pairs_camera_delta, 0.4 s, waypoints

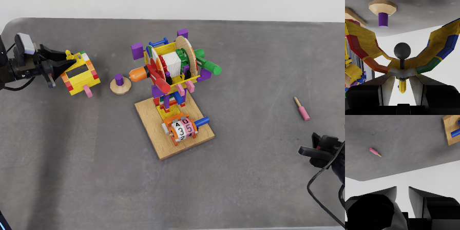R 300 47 523, -1 -42 91, -97 -22 -11, 20. L -288 -158 729, 81 -31 49, -53 -73 42, 21. Camera 700, 2 -51 -86

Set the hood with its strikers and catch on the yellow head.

R: position x=+0 y=+0 z=+0 grip=+1 | L: position x=+55 y=-61 z=-69 rotation rx=-10.6 ry=+8.8 rz=-3.9 grip=-21
